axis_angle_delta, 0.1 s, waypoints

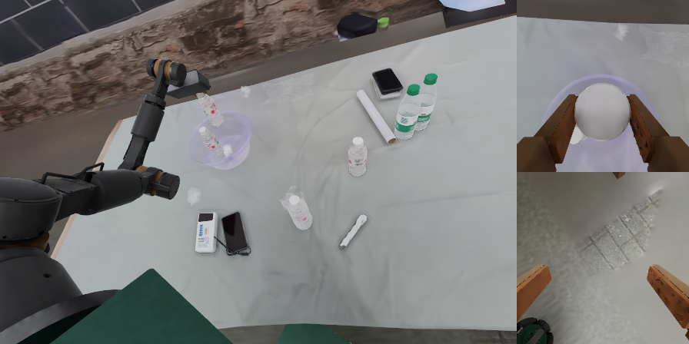R 449 -430 -43, 41 -2 -91, -3 -100 1, 72. L 694 819 315, 48 36 -80, 59 -81 -1, 32. Base. Head 36 59. Camera 265 31 833, 32 53 -79, 54 -79 -31

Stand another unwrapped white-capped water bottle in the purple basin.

right position: 0.0 0.0 0.0; rotation: 0.68 -0.55 -0.48 0.1; gripper: 7.2
left position: 0.0 0.1 -5.1; rotation: -0.66 0.73 -0.15 0.5; gripper: 2.0
head: -0.1 0.0
